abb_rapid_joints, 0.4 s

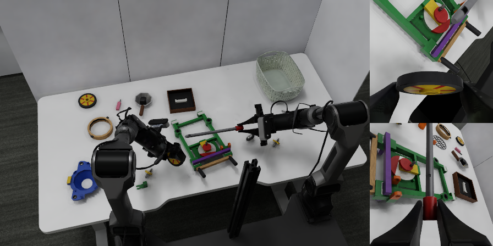R joints 0 93 -29 -86 -54 -7, 279 -131 126, 35 81 -47, 82 -2 58, 16. L joints -9 88 -45 -42 58 47, 216 128 123, -12 -57 -82, -51 -67 54, 73. Camera -433 230 1231, 57 -12 -81, -21 -98 0
T_ROB_R: MoveAbsJ [0.3,93.4,-29.3,-85.6,-54.4,-7.3], vmax, fine, tool0;
T_ROB_R: g_MoveTo 16.3;
T_ROB_L: MoveAbsJ [-9.0,87.7,-45.2,-42.3,57.9,46.7], vmax, fine, tool0;
T_ROB_L: g_MoveTo 73.3;

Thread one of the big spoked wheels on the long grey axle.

T_ROB_R: MoveAbsJ [1.2,94.6,-30.3,-88.2,-56.5,-8.5], vmax, fine, tool0;
T_ROB_R: g_MoveTo 0.0;
T_ROB_L: MoveAbsJ [-10.0,86.2,-46.9,-42.8,56.5,65.0], vmax, fine, tool0;
T_ROB_L: g_MoveTo 32.5;
